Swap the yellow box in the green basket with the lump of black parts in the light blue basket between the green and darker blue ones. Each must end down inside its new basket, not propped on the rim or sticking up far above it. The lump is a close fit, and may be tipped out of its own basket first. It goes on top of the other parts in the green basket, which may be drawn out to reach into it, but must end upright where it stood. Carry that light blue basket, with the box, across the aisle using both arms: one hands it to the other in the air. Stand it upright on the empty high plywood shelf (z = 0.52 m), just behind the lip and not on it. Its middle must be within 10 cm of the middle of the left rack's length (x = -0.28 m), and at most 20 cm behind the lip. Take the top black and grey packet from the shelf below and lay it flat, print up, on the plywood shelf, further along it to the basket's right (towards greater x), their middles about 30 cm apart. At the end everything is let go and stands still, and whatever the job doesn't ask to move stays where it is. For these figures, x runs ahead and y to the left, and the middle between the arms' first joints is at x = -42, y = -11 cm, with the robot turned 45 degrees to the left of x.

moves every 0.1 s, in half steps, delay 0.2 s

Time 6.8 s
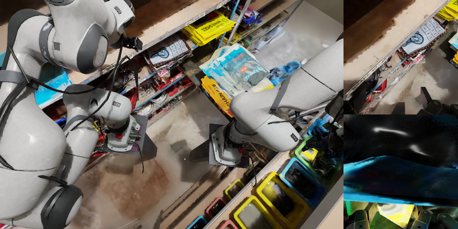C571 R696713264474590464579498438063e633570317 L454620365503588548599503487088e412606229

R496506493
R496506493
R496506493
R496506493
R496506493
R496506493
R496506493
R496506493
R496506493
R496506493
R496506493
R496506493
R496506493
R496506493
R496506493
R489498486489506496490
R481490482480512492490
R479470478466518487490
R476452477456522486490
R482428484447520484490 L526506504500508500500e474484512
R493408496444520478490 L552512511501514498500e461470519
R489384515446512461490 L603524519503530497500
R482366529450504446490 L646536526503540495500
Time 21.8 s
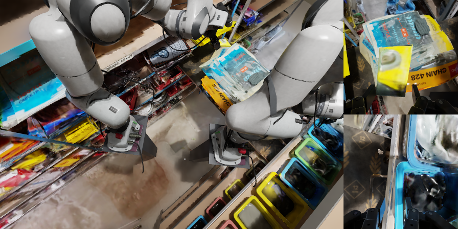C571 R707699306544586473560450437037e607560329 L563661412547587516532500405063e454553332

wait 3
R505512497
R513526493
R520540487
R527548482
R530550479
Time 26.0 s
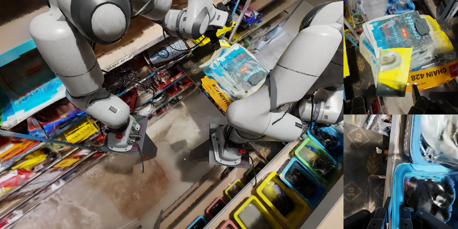C571 R710708303545585473559449438017e615569336 L563661412547587516532500405063e454553333

R511408493468502520490
R511410495458500539490
R514408497451496554490
R518400500449496563490
R504402474450496569490
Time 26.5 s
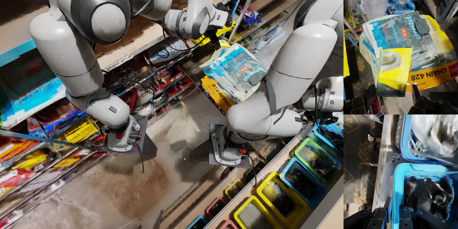C571 R707698302538581455562441448017e606562333 L563661412547587516532500405063e454553333

R487408445451498573490
R461418411450500575490
R443426388450502577490
R435436380449502573490
R433446380447502572490
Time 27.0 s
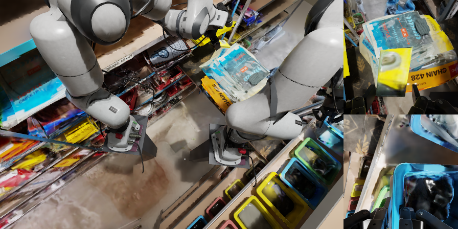C571 R701685295506572431584459464017e608559326 L563661412547587516532500405063e454553333

R432456384446500566490
R433464386443500563490
R449468405446498558490
R463470420447496553490e548572557
R493470450450494551490e552582556
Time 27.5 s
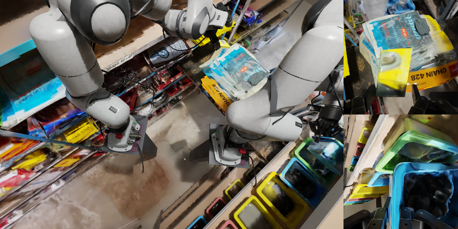C571 R683681274480546414595486470017e612565332 L563661412547587516532500405063e454553333

R515468474452494548490
R534468494454496548490
R546468504454496548490
R549468509452496548490
R549470509452498548490
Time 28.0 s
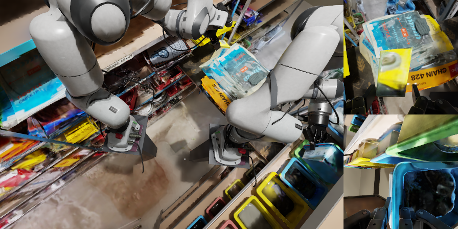C571 R677682266474517405596507475017e619579343 L563661412547587516532500405063e454553333

R546472512452498548490
R546472512452500548490
R544472514452500548490
R543472517452500548490
R541474519455500545490
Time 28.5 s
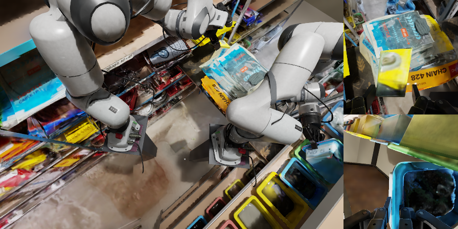C571 R681682268477487403593528475017e624597351 L563661412547587516532500405063e454553333

R539478518459502542490
R532478515470504530490
R527478510480506519490
R523478509488506511490
R520478508494506508490
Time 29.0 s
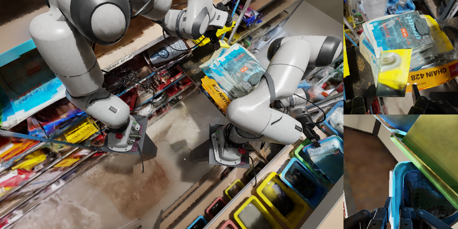C571 R684682270486461409586542469017e626613355 L563661412547587516532500405063e454553333

R518478508495506505490
R518478508497506505490
R503464495497506503490
R483454481
R465444471
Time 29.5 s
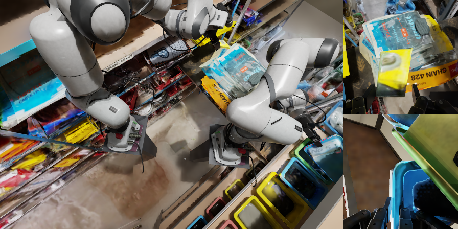C571 R685680270486458410584543467017e627615355 L563661412547587516532500405063e454553333

R453436464
R454448472
R461466482506498499490
R472484492507496496490
R479494497505494497490
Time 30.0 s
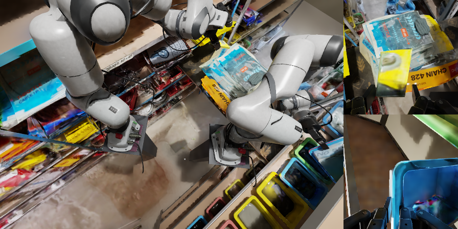C571 R682671265483456412582544462017e627609354 L563661412547587516532500405063e454553333

R483500496505494497490
R485500495505494497490
R487500495505494497490
R491498496503496497490
R495498497
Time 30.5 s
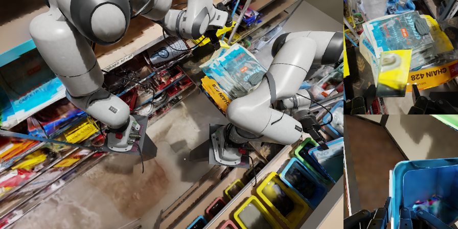C571 R681671265484457411582544464017e626606354 L563661412547587516532500405063e454553333

hold
hold
R504502499
hold
hold
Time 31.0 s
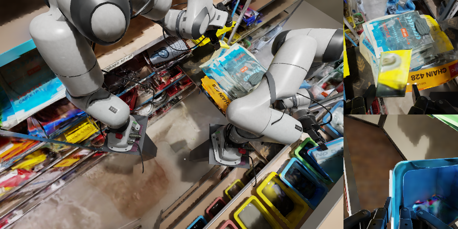C571 R679670265485459410583544466017e624604354 L563661412547587516532500405063e454553333

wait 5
R505502511505502487490
R507504521513504475490
R509504541528506451490
R507504556539510431490
R506504569548512417490
R505502577555514411490
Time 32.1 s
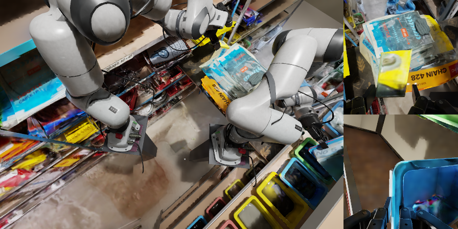C571 R681671268481465408589534469017e624602353 L563661412547587516532500405063e454553333

R501502586557514411490
R498504591557514411490
R491508605555516411490
R488512618555516411490
R479516640556520413490e430376428
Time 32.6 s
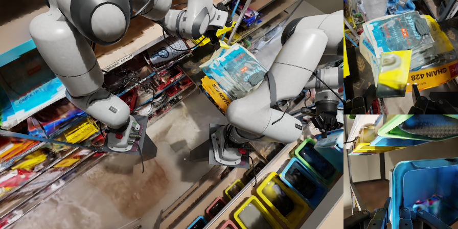C571 R686671281468508406594492468017e620586348 L563661412547587516532500405063e454553333

R473518658558522413490e426380419
R466518674558526415490
R462518681559528417490
R453518685554530422490
R447520689549534429490
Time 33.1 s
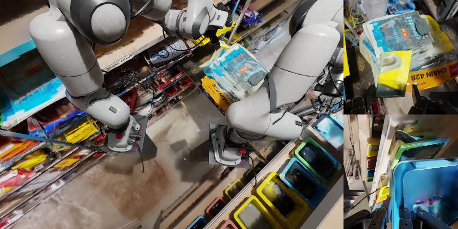C571 R688672307477553418574455450017e609568338 L563661412547587516532500405063e454553333

R438522683539536440490
R434522675531538450490
R429524672523542460490
R427526673517546467490
R424526676510550473490
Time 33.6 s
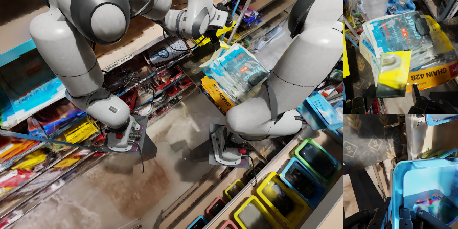C571 R680675343492579439535445424017e598559332 L563661412547587516532500405063e454553333

R424524676505552478490
R412524668500556484490e489556576
R402524660497560486490e491560576
R387522649494564491490
R378518637494568493490
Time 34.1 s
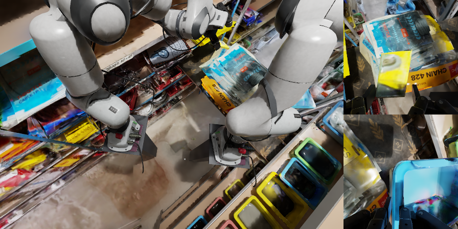C571 R666678371487585448502448414017e594563337 L563661412547587516532500405063e454553333

R363514624495572497490
R350512615496576499490
R334508606496580501490
R322506599497582503490
R315504594497584505490
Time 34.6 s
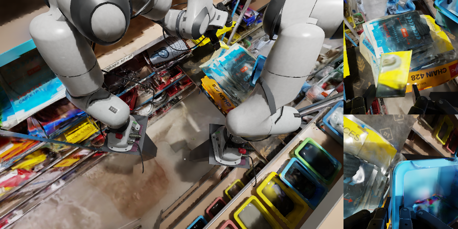C571 R644681394470586458461449423017e591568344 L563661412547587516532500405063e454553333

R309504587499586506490e463466465
R315502578501582506490e464456453
R322498572503580505490
R350492553504566507490
R377490537504552507490
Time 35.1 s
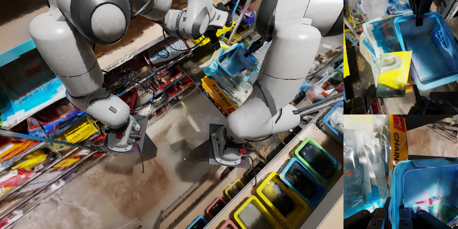C571 R615683413454586476428449453017e585566343 L563661412547587516532500405063e454553333

R418490517504534507490 L504512501496500509490
R446492506503520505490 L507524503494500520490
R466494502503512505490 L513546503487502534490
R472494502505506505490 L522562507481502543490
R472496502505504505490 L527566512482500539490
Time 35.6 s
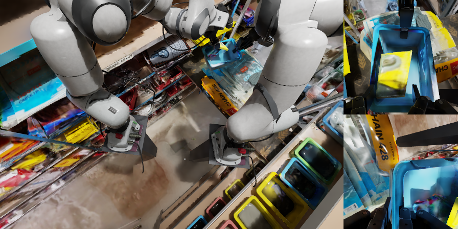C571 R600682418450586488419449473017e581562338 L562662411542589516532501405063e455554333

R472496504505504505490 L531568518485500532490
R476496502503502505490 L527570518491500523490
R482496500 L520570516491500516490
R490498500 L515566513494500510490
L513560511495500505490
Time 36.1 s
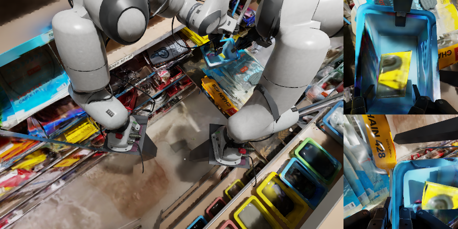C571 R597682419448585491419447474017e581561337 L565674411524597509532501405063e463559340

L511540510
L511522510
R498496500 L508514508
R496494501 L508514508
R496494501 L508514508499502502514
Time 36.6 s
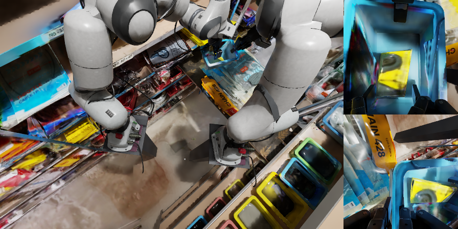C571 R597683419448585492419448474017e581560336 L566681412521597507532500405063e467563343

R496494501 L508512508499502502506
R496494499 L506512507499502502506
R498496500 L503508505
R504500501
R506502501 L497490497
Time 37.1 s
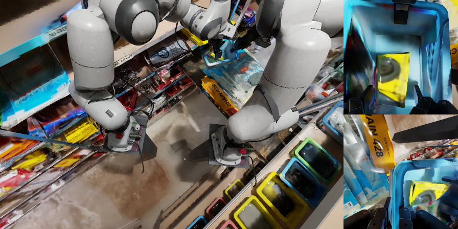C571 R596682419447584491420447474017e581560336 L567683413521598507532500405068e468565344

R508504500 L493488496
R508504498 L493488496
R508504498 L492490494
R508504498 L492492494
R508504498 L492492494
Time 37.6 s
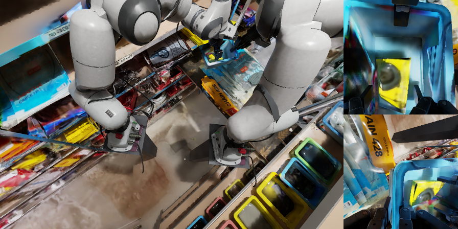C571 R596681419447584491420446474017e581560336 L568683413520598507531500405069e469566345

R506504499 L492496494
R506504499 L492498494
R504504499 L493502496
R502504500 L495504495
R502504500 L497502497
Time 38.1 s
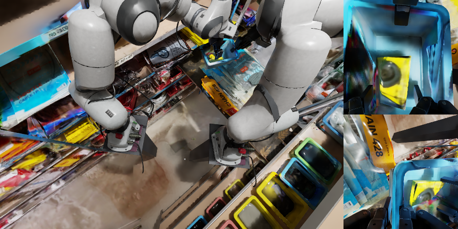C571 R596681419447584491420446474017e581560336 L567682413520598507531500405069e469565345

R502504500
R502504500
hold
hold
hold
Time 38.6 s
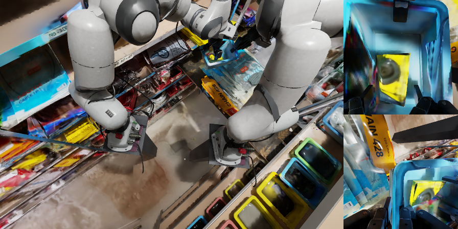C571 R596682419447584491420446474017e581560336 L566682412519598507531500405069e468565344

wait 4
L499474502
L496446499
L489418496502504500500
L480402492502508501500
R500500500499500506490 L466418479512532506494
R500500500499500515490 L456442469521554510494
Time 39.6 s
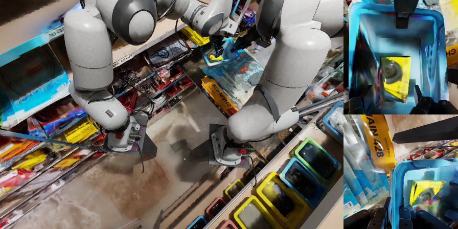C571 R596682419447584491420447474017e581561336 L567676414521597509530502405069e466563342

R498500500499500515490 L445470459532576513490
R499498502499502515490 L441486456540588513495
R494498508500502510490 L441492456544594512490
R488496509502502510490 L439492457546598514494
R486494509502502510490 L437490457548600513488
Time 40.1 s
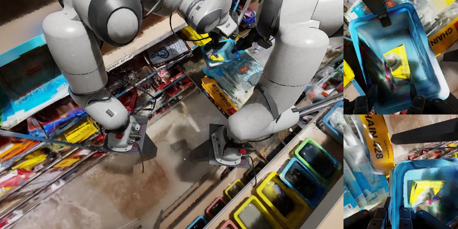C571 R598682418445583490421444474017e582562338 L561666410521596517491520402057e459555334

R485494508502502510490 L437486459548600513494
R489496507502502508490 L437486459548598513489
R495498503 L438486461548596513495
L452498472540578511492
L467512483533562509500
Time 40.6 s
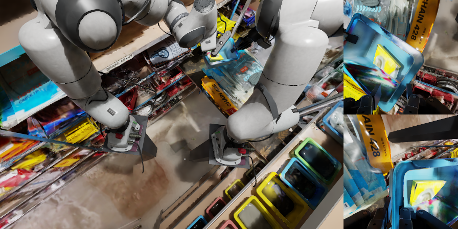C571 R596682419442581490423442474017e582562338 L553665404530591530436542436042e451550326

L494536499522542507500
L516558515513528505500
L531570526507516503500
L541578534502508500500
L547576536
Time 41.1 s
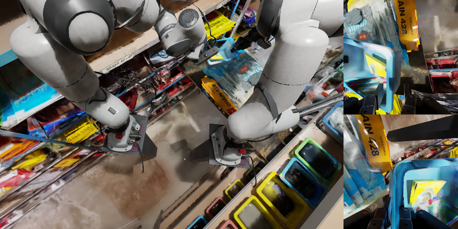C571 R596682419441580491424441474017e582562339 L547669401536587535416547472037e449549324

L553572535
R498498499 L547552526
R489492496 L539540520
R484486493 L532532515
R482482494 L527526512
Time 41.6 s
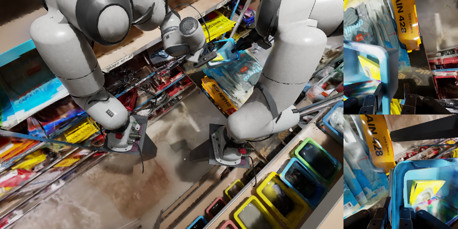C571 R599684420443582491422443474017e582563340 L551677405538586534416547474037e455553332

R482482494 L525526509
R484484493 L525528509
R491488498 L524526507
R511504504503504493490 L521518510
R519516502500504492490 L512508509
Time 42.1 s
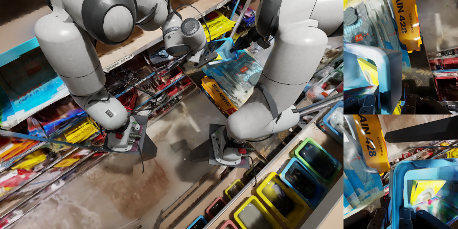C571 R594681418440579489425439473017e582563339 L552679405537586534416547473037e456554334

R520522499498504492490 L503498505
R518520500498504492490 L499492502
R516516500499504494490 L496490499
R513510501 L495492497
R509506502 L493492496
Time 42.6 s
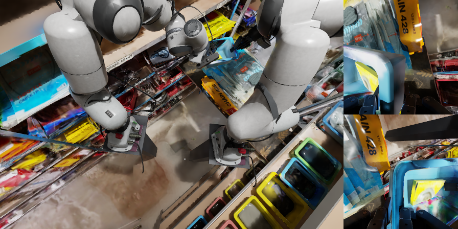C571 R595681419440580491424440473017e582562338 L555682407537586534416547472037e459556337

R504504501 L493494496
R502504501 L493494496
R502504501 L493494496
L492498494
L492500494
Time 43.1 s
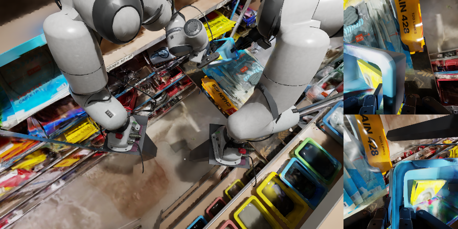C571 R596681419441580491423441474017e582562338 L555681407538586534416547473037e459556336

L493500496
R501498504 L495502497
R501498504 L498500500
hold
hold
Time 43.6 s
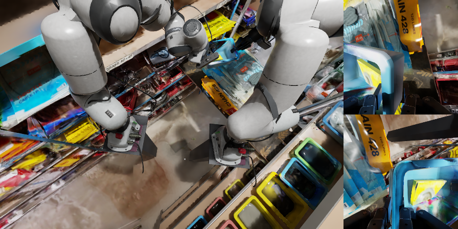C571 R596682419441581491423441474017e582562338 L554681406538586534416547473037e458555336

hold
hold
hold
L500500502500500500462
L500500502500500500462
L500500502500500500466
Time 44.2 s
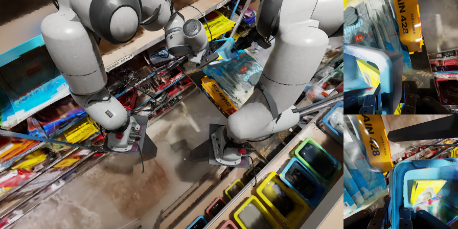C571 R597682419442581491423442474017e582562339 L554681406538586534416547473034e458555335

L498504500500500500475
R504498499 L498508499499500502483
R503498497 L498508499499500502483
R503498497 L498508499499500502483
R503498497 L498508499
R503498497 L498506499
R503498497 L498506499
R504498499 L498506499
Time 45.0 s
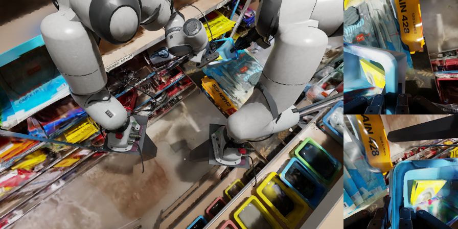C571 R596682419442581491423442474017e582562339 L554680406538586534416548473017e458555335

R504496499 L496506501
R504496501 L496506501
R502496501502500500523 L496506501
R502496501502500500523 L496506501
R502496501502500500523 L494506501
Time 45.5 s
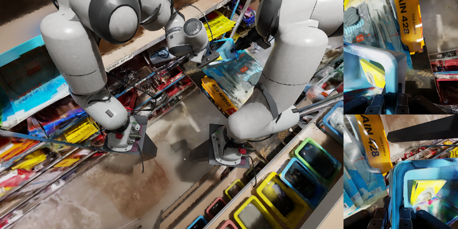C571 R596682419442581490423441475017e582562339 L555680406538586534416547472016e458555336

R498498500502498500515 L507496503
R487502499500496502506 L516482507503500493490
R485504497 L520476506504500493490
R485506497 L520476506504500493490
R490506500 L515482503503500493490
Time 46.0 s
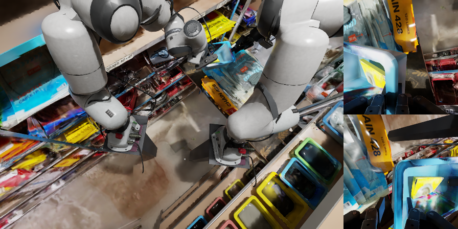C571 R598681419441581491423441475039e583562338 L552683406535588533415544472016e458556336

R494506499 L508488500
R500504498 L502494500
R502504500
R502504500
R519480502
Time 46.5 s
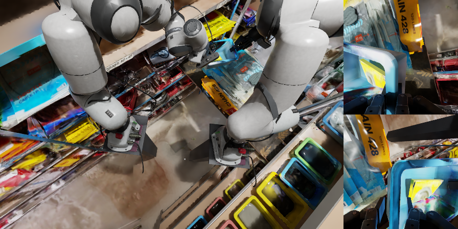C571 R596681419441580491424441474039e583562338 L554681407538586534416547472016e458556336

R536458504
R564432504501496498500 L497500497
R584412501505492495500 L497500497
R615416484514472489500
R638426468521454483500
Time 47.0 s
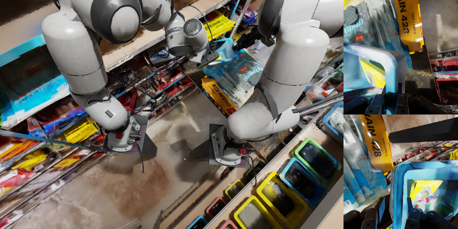C571 R602676419443581489423443471039e584562337 L554681406538586534416547472016e458555336

R653440452528438479500 L497472503500496500490
R660448445530432477500 L497446507500490498490
R657456433530428479500 L498396517501478494490
R653460425532426480500 L493360522501470494490
R645468415533426484500 L486340530503456493490
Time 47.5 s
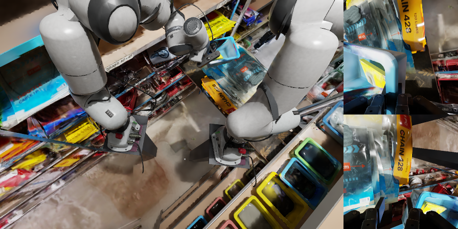C571 R628666412458589485431458441039e589559333 L555677407539585535418549471016e457554334

R634474403532428488500 L481336535502448491490
R617484387530428495500 L469356542504434491490
R606490373529430500500 L462380548506426490490
R597496362530430503500 L448422551508424492490
R594498357530430505500 L438452553510426491490
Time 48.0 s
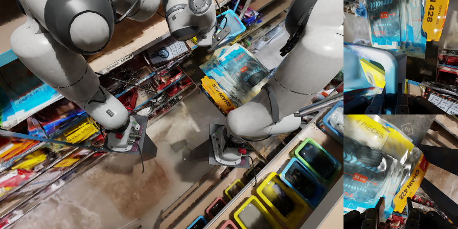C571 R656661394473595484465475410039e594555325 L552649414532581548434556450016e447548322

R592498356528428506500 L422482551509426494490
R592498357528428506500 L409498550509426494490
R588500367528432504500 L393502543509424496490
R586500373527434502500 L381500538510424498490
R568502402523446501500 L367498527510424500490
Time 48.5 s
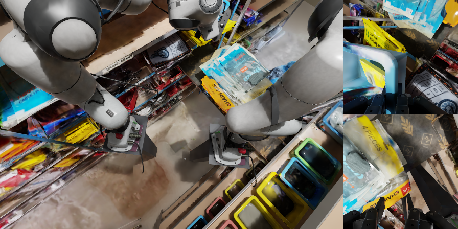C571 R676660366475596486509488401039e599551314 L538641422510577563467563430016e443546317

R553502426516458500500 L356498515511424502490
R530502462512474497500 L347498503509424502490
R518502488507486496500e504496483 L340500492507426503490
R508502500505492495500 L340502484505430503490
R505502505503496495500 L343504477500432502490
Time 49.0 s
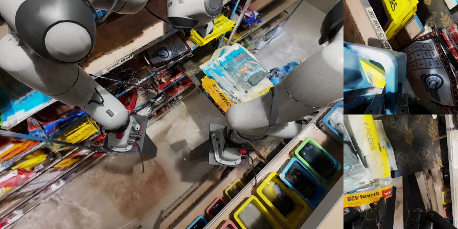C571 R687660348476596489537499407039e602550308 L513641427479572566504568427016e441546315

R505500505 L346508472496434501490
R505500503 L349510467494436501490
L364516470491442498490
L378520471487450497490
L417540478477466489490
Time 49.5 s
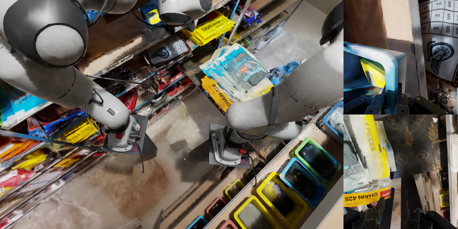C571 R688660349478597489540499408039e602550307 L481640425451570552536571439016e438545312

L449556485467480483490
L475560491464492480490
L493560497467500481490
L502546501475502487490
L510534500482504492490
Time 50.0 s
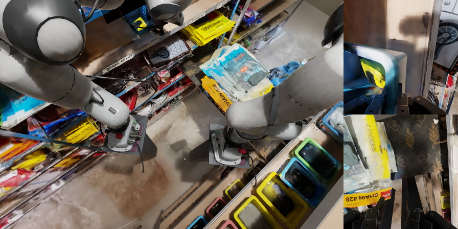C571 R687660349478597491540500408039e602549306 L468647423451580535552559438016e436545312

L514526499485504495490
L516520498487504497490
L514516499489504496490
L515516501489504498490
L511514504491504498490
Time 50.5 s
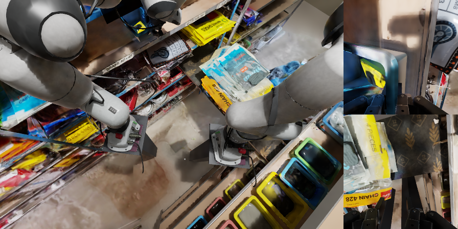C571 R687660349478597491540500408039e602549306 L468649423453583531554555436016e436545313

L510508506494502499490
L507508504
L507506503
L504506499
L501506498
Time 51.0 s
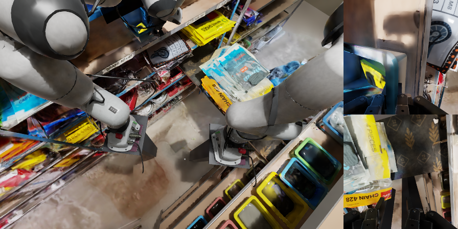C571 R687660349478597491539500408039e602549306 L469650424454584529553552433016e436545314

L501506496
L499506496
L499506496
L499504496
L499504496
L499504496
L499504496
L499504496
L499504496498500500521
L499504496500500500521
L499504496500500500521
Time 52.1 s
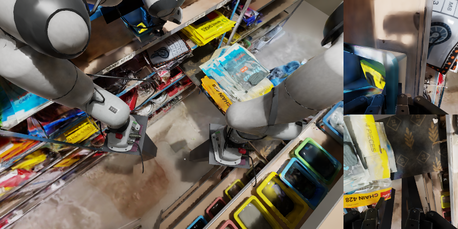C571 R687660349478597490539499408039e602549306 L469650424454584529553552433016e437545315

L498498499502500501513
L496488501
L497482503
L497482503
L497482503
